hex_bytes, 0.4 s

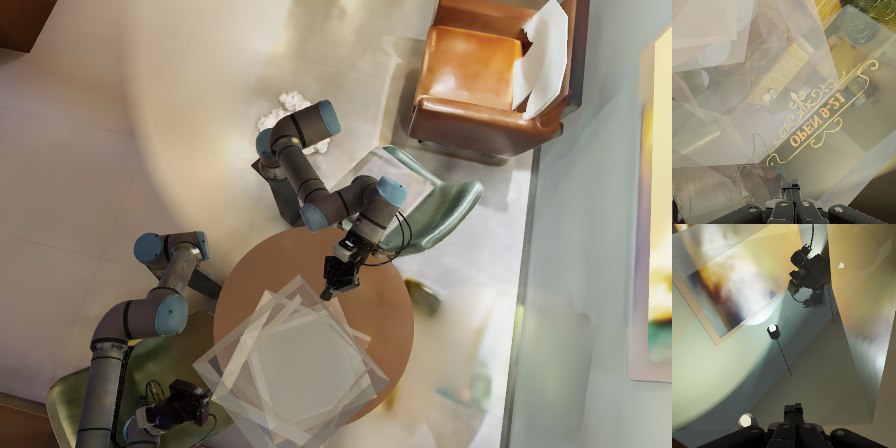R -301 1093 -69, 73 -60 33, -59 -29 75, 1. L -23 1080 155, -52 38 -77, 51 -58 -63, 0. Camera 1799, 0 95 30, 100 0 0

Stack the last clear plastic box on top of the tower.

81A8F15AC8048038077099806446467BD9707FD709
